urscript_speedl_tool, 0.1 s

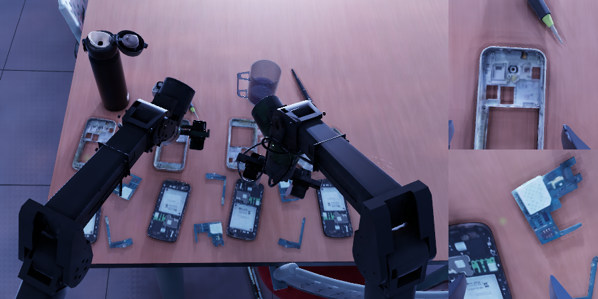R 153 814 395, 1 100 -2, 93 -2 -37, 58. L -66 810 521, 3 87 49, 100 1 -8, 81. Camera 868, 5 86 51, 100 -6 0

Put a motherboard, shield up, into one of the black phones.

speedl(in_tool([-0.128, -0.074, 0.006, -0.01, 0.00, -0.48]), a=5) # right
rq_move(106) # right
speedl(in_tool([0.000, 0.000, 0.000, 0.00, 0.00, 0.00]), a=5) # left
rq_move(20) # left
